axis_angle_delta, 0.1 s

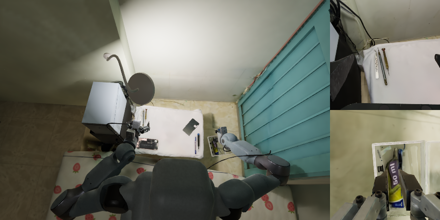R 419 -361 119, 25 2 -97, 19 -98 3, 16. L 425 209 472, 82 -12 -56, -16 -99 -2, 101. Camera 35 45 1596, 38 1 -92, 6 -100 1

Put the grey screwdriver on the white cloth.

right position: -1.4 -2.9 -5.3; rotation: 0.69 0.64 0.34 1.6; gripper: 1.6
